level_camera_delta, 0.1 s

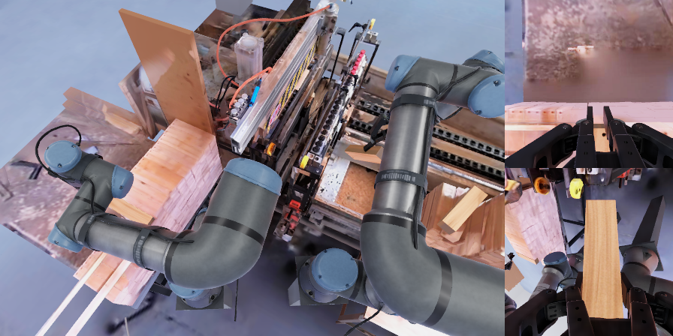R 322 672 419, -59 78 -23, 77 45 -44, 43. L -529 851 387, -23 96 13, 48 0 88, 15. Camera 1172, -2 87 49, 100 2 0

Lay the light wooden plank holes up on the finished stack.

R440457511478493520460 L534446509495499504540
